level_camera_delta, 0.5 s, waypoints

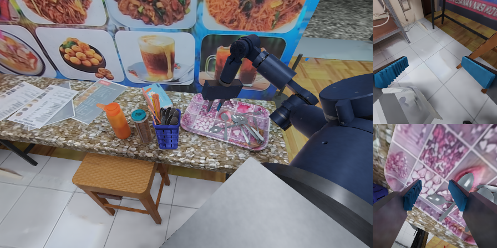R 127 606 606, -19 98 2, 95 18 27, 46. L -652 840 11, -51 66 55, 75 3 66, 91. Base. Head -42 50. Camera 682, 0 76 65, 100 1 0

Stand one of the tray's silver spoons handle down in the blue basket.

R567539519495532480500 L500500500 B500500500 E501500
